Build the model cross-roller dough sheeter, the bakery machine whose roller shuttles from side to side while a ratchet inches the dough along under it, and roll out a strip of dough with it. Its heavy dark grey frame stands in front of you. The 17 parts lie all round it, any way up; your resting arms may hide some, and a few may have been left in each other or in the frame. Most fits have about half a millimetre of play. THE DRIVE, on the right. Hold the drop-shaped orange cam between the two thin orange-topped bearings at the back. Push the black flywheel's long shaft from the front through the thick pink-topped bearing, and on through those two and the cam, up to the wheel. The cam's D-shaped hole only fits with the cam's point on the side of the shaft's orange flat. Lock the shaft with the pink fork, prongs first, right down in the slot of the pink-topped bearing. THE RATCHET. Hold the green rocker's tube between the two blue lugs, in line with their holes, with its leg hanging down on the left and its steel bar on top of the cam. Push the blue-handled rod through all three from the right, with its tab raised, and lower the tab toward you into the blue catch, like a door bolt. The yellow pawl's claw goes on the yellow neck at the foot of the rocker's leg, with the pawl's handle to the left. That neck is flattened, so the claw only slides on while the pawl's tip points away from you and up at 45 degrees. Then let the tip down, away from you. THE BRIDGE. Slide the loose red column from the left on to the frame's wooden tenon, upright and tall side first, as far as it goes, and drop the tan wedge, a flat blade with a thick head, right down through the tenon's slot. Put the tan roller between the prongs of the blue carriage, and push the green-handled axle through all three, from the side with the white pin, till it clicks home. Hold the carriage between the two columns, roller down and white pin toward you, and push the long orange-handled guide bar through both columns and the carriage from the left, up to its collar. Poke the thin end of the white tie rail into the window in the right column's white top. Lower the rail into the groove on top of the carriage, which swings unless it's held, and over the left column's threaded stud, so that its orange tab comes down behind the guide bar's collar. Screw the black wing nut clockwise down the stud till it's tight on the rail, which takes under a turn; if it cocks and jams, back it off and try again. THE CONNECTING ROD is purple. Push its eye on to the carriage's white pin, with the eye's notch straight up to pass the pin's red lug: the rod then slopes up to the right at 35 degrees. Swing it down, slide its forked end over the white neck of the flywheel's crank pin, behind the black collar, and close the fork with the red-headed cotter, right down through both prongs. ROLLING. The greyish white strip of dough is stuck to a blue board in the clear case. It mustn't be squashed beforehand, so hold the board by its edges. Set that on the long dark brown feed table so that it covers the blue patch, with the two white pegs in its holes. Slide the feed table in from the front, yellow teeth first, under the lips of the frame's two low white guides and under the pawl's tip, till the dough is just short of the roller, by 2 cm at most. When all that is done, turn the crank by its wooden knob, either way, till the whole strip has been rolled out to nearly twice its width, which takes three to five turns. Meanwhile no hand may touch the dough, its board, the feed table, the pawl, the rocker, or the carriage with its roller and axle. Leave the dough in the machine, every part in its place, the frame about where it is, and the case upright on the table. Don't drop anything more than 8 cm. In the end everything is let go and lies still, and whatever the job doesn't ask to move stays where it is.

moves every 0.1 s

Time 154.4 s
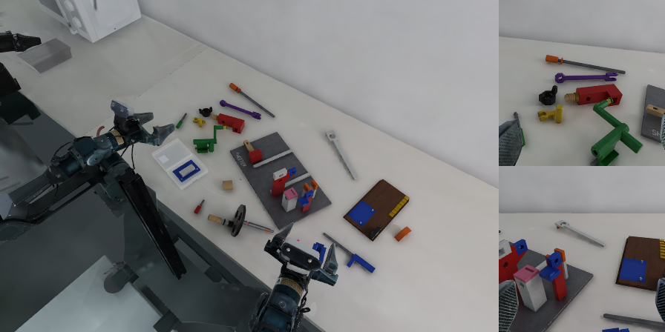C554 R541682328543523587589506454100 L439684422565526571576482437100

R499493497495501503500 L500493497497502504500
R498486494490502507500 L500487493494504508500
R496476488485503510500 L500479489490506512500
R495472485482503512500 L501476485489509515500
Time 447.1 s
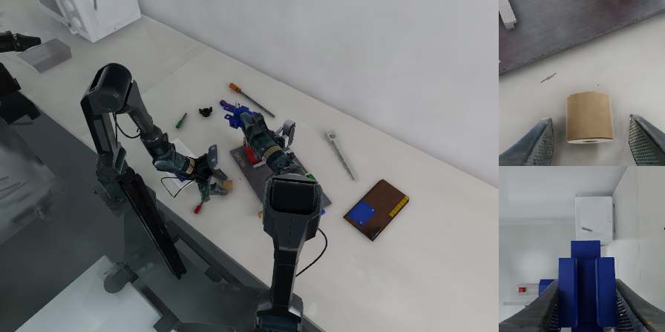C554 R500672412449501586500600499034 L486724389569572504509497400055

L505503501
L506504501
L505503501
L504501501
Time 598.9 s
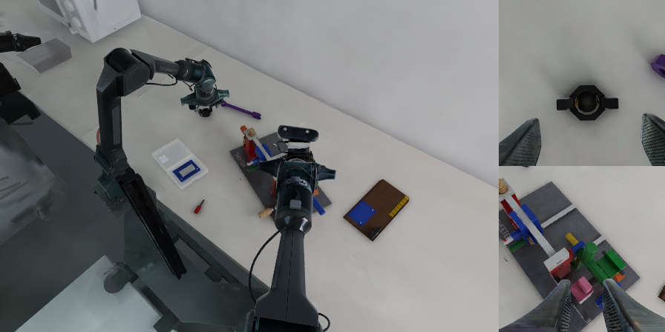C554 R533663365514575565598496483024 L464716469490593536596500526073

L497517509501500499500
L497515508
L497513506
L497512505
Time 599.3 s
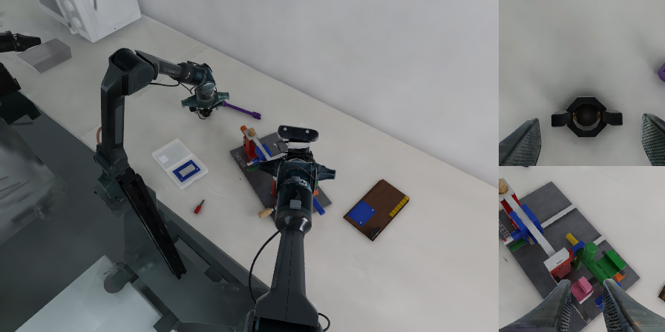C554 R533663365514575565598496483024 L464720471490592537597500526073

L497511505
L497508503
L497508503
L497509504
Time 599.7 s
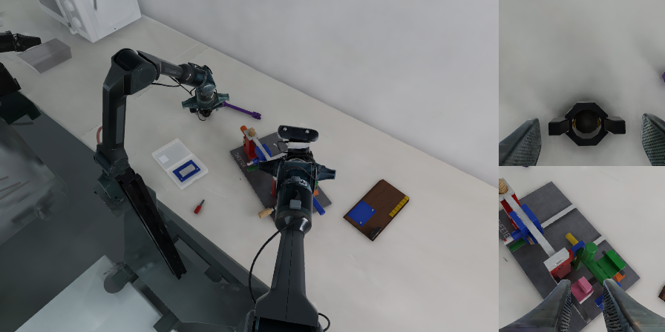C554 R533663365514575565598496483024 L464723472490592537597500526073

L497508504
L497506503
L498503502
L498502501
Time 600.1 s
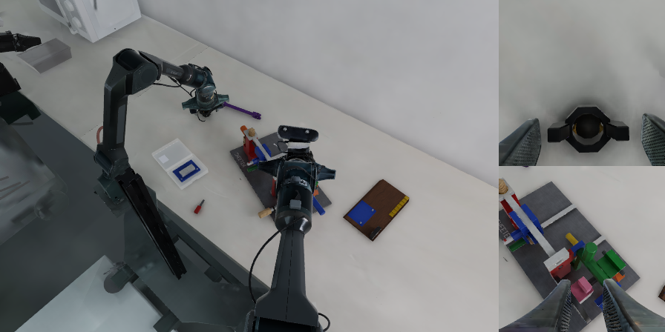C554 R533663365514575565598496483024 L463724473490592537597500526073

L498502501
L498502501
hold
hold
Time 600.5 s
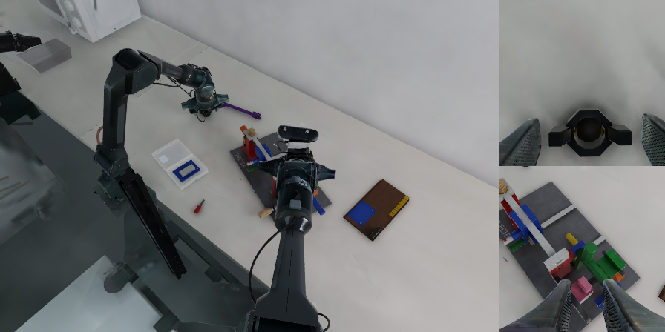C554 R533663365514575565598496483024 L463724473491592537596499526073

hold
hold
L500500500500500500460
L500500500500500500460
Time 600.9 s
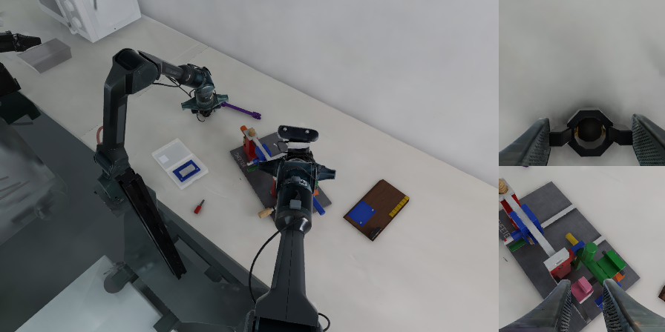C554 R533663365514575565598496483024 L463725473491592537596499526054

L500500500500500500460
L500500500500500500460
L500500500500500500460
L500500500500500500460
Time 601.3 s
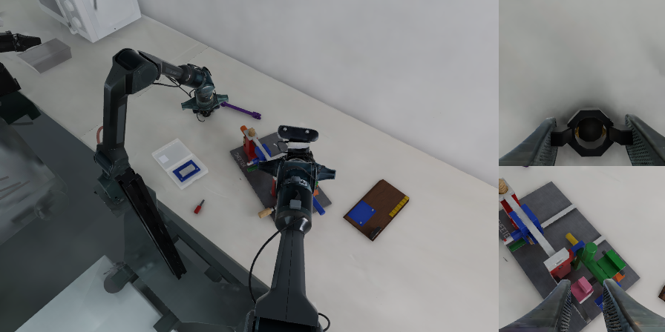C554 R533663365514575565598496483024 L463725473491592537596499526049

hold
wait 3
R492505507505497501535 L500489500
R484509514510494503535 L500478500
R480514521515493503521 L508469493501505500490
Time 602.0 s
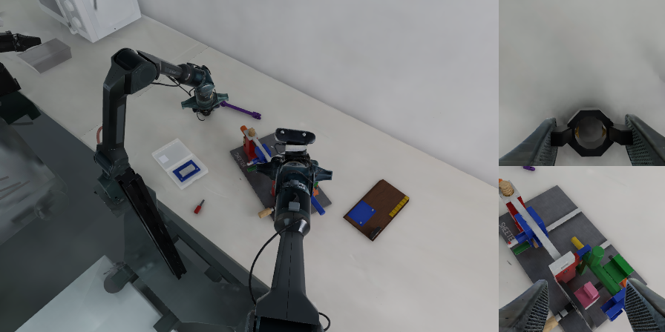C554 R531666367511572569599498486057 L463722473492592537597499525049

R479515525517492502500 L516463486501509500490
R485510520513495501500 L515472487501508500490
R488510520511496499500 L522477481501511501490
R489512520510496498500 L526479476500514501490
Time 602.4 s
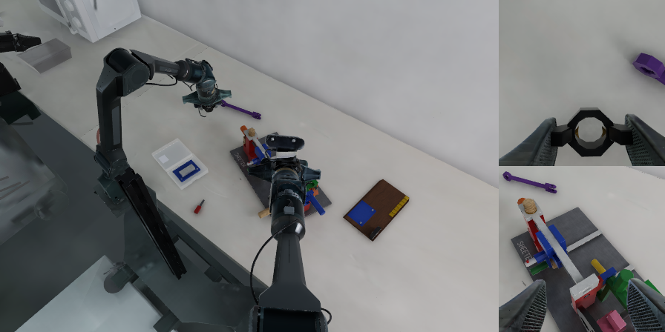C554 R526672374506562579600500493059 L468714469495592539599499516049

R490514521510496497500 L528479473500516501490
R487514524510495497500 L530478471500517500490
R484514527510495497500 L530478469501517500490
R483513527510495497500 L529479470501517500490
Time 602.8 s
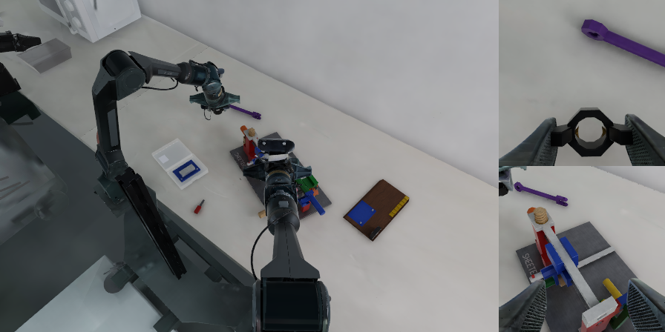C554 R521678381502554584600497499059 L477709461502592540600499497049

R481513528510496497500 L528478469500517500490
R480512530511498498500 L528477468499517500490
R480511531511498499500 L528475468499517500490
R480510531511500501500 L528473468500517500490
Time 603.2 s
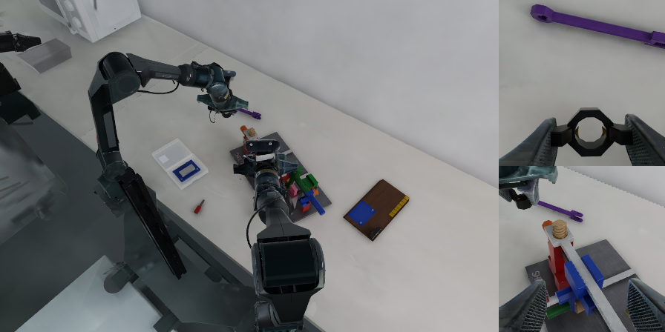C554 R514684391500545589600495503059 L486703451509592538598500478049

R480509532512502502500 L527472468500517500490
R481507533513504503500 L526472468499517500490
R485504530513506503500 L526471468499518500490
R489504527513508503500 L525470466499518500490
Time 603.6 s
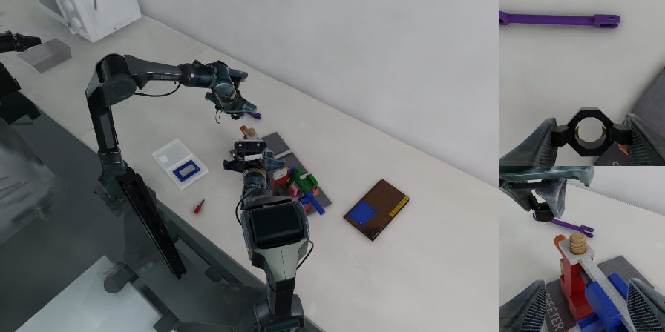C554 R507690400501535594600497500059 L494696442515592536592500461049

R492503523512508502500 L523472468499517499490
R497499515509506502500 L523472466499518499490
R500495508505504501500 L522473466499519499490
R501493504503502501500 L520475468499518499490
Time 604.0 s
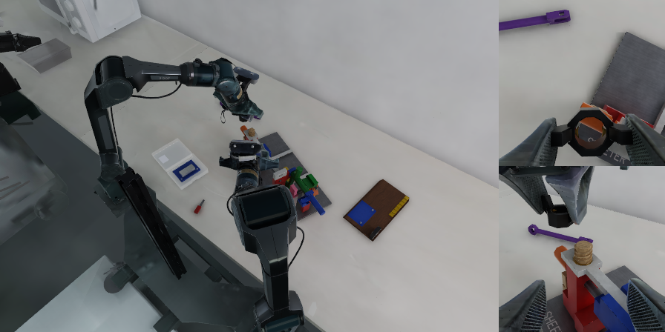C554 R506692404506528596600498494059 L501689433521593531583500444049

R501493504 L517481470499516499490
R501494503 L514486472499514500490
R501494503 L512489475500513500490
R501496502 L510491480500510499490
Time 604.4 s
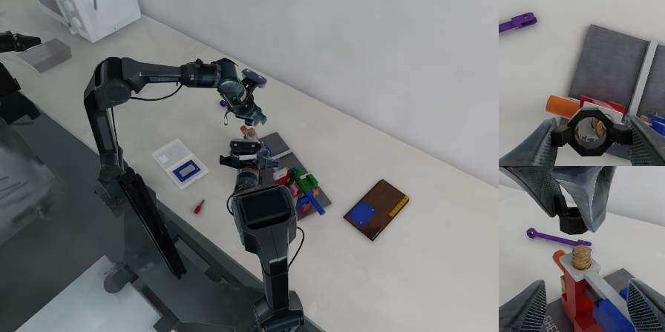C554 R506691405507527596600499493059 L505686426525593528574500432049

R501497501 L507497486500507499490
R500498501 L505501491499504499490
L504503493499503499490
L504506493
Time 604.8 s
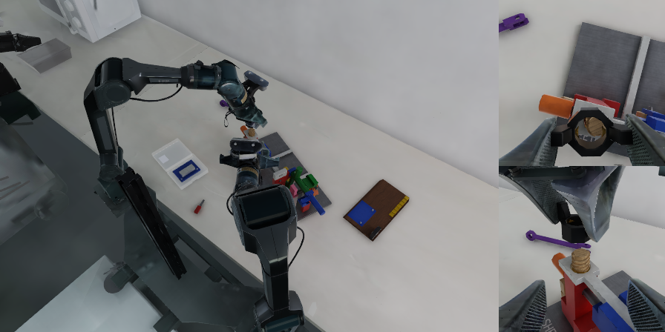C554 R506690405507527596600499493059 L506687424526593527571500430049

L503507494
L504508494
L504506494
L504503494
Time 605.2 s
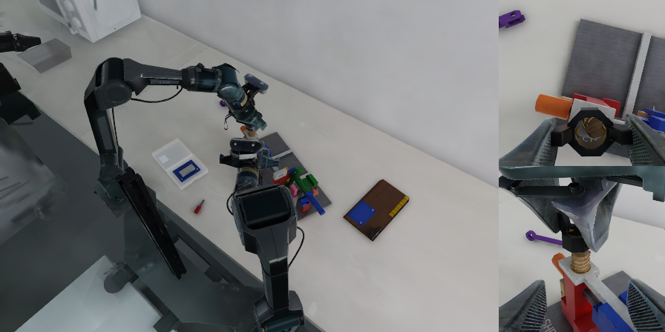C554 R506690405507527596600499493059 L506689424526593527571500429049

L504501494
L504500495
L503500495
L503500495
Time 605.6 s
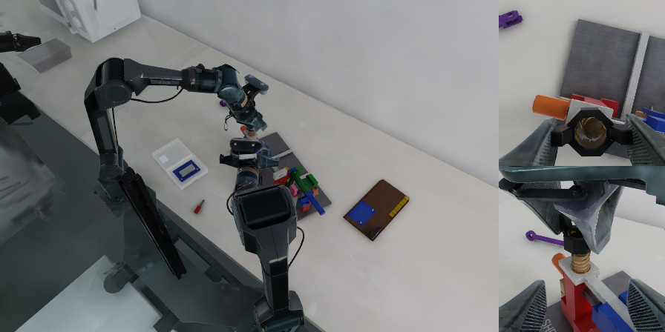C554 R506690405507527596600499493059 L507690424527593526570500429049

L502500497
L501500498
hold
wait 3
L500501500500501498490
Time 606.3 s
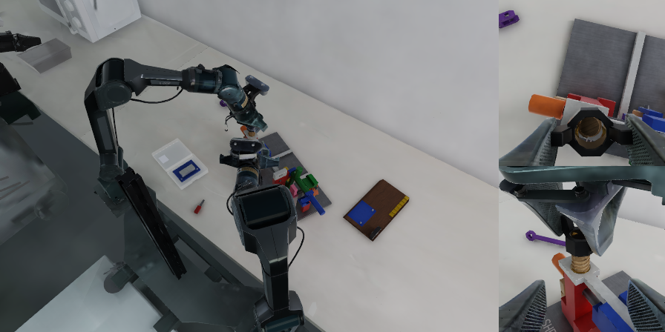C554 R506690405507527596600499493059 L507690423527593526570499428049

hold
hold
L499500501
L499501501
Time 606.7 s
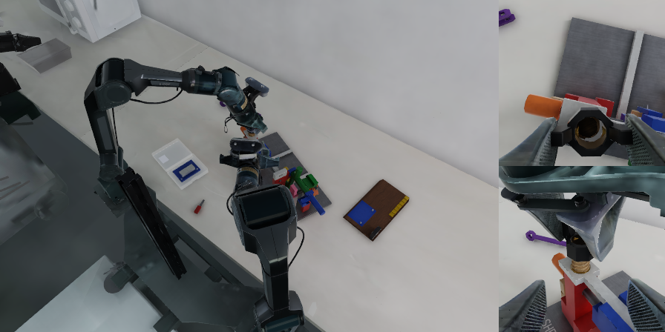C554 R506690405507527596600499493059 L507691422528593525569498428049

L498504501
L498505501500499501490
L498503501
L498502501
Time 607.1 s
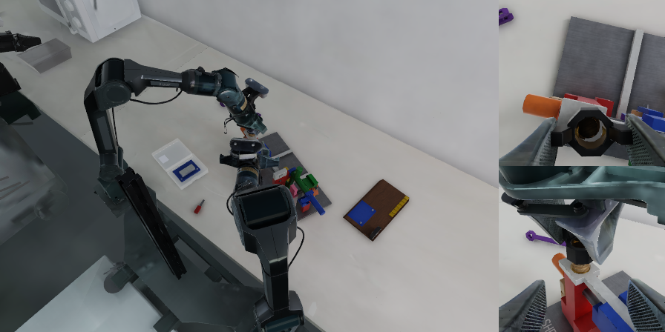C554 R506690405507527596600499493059 L507692422529592525569498428049

L499505501
L499508501
L499511501500499500490
L499511501
L499511501
L498511501
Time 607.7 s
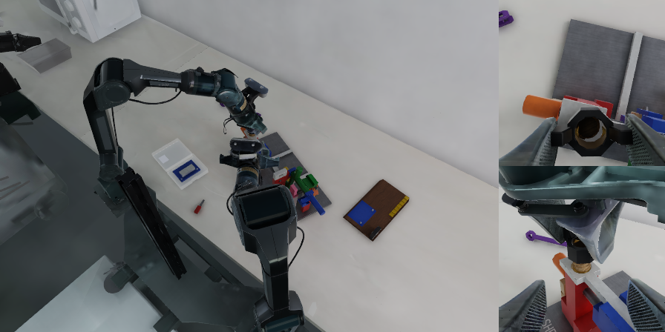C554 R506690405507527596600499493059 L507691422530592526569498428049

L498511501
L498511501
L498511501
L498510501
L498510501
L498510501
L498510501
L498510501
L498510501
L498510501
L498510501
L498507500
L498504501500500501490
L498502501
L498499501
L498497500
L498495500
L498495500
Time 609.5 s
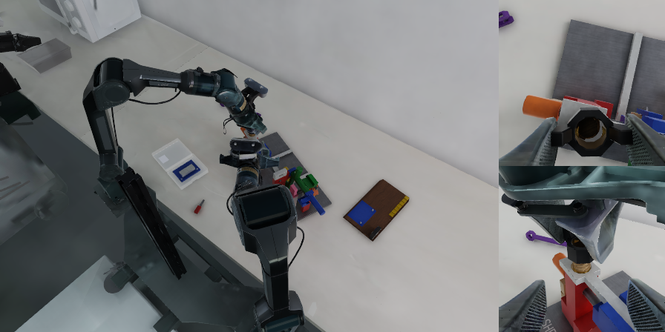C554 R506690405507527596600499493059 L507691422530592526569497428049

L498495501
L499495501
L499495501
L498495501
L498495501
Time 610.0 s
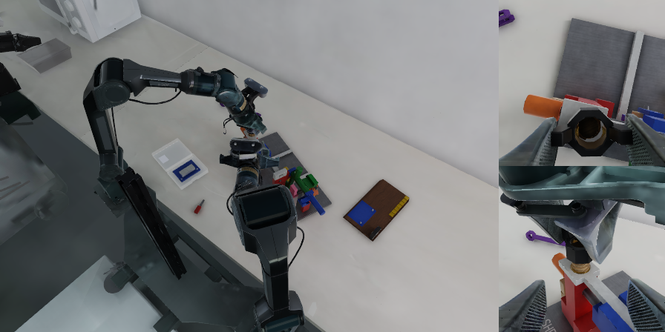C554 R506690405507527596600499493059 L507691422529592526569498428049

L499495501
L500495501
L500496501
L500498500
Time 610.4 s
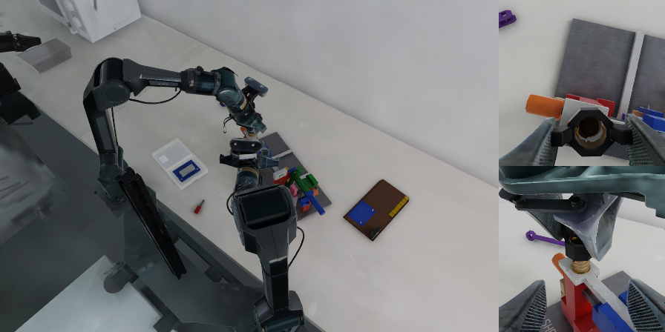C554 R506690405507527596600499493059 L507691423529592526569499428049

hold
hold
L500500501
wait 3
L500501500
L500502500
L501503500
L501503500
L501503500
L500503499
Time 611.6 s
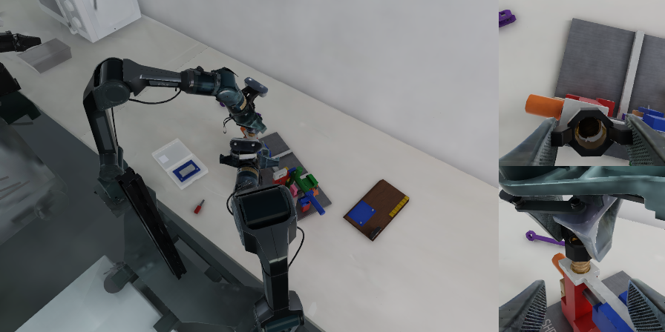C554 R506690405507527596600499493059 L507691422529592526569498428049

L500502499
L499502500
hold
L500501501
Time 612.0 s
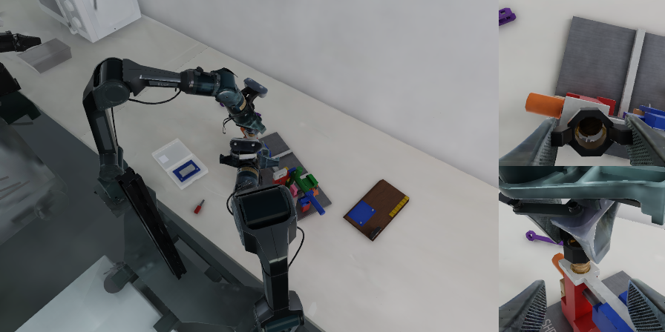C554 R506690405507527596600499493059 L506691422529592526569499428049

L500502500
L500503500500500501490
L500503500
L500503500
L500506500
L500509500
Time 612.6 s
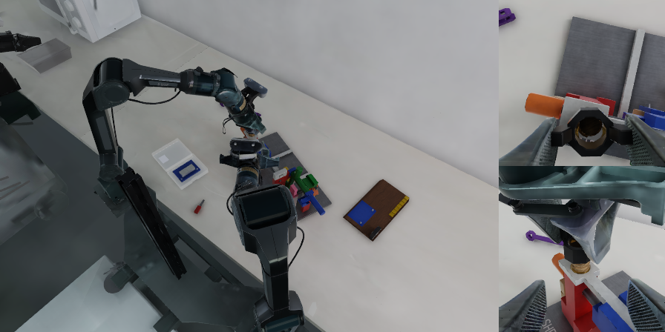C554 R506690405507527596600499493059 L506691422529592526569498428049

L501511501500500500490
L500511501
L499511500
L499509500
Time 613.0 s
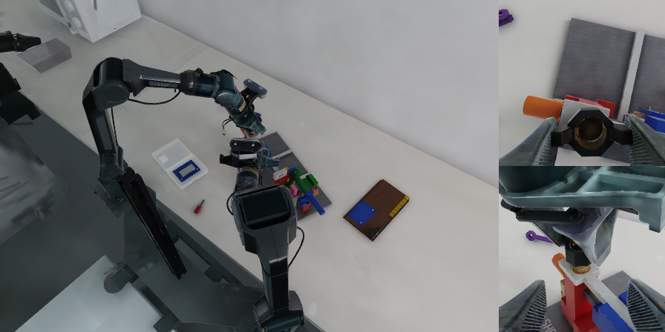C554 R506690405507527596600499493059 L507693423531592526569497428049

L499507500
L499507500
L499507500
L499506500
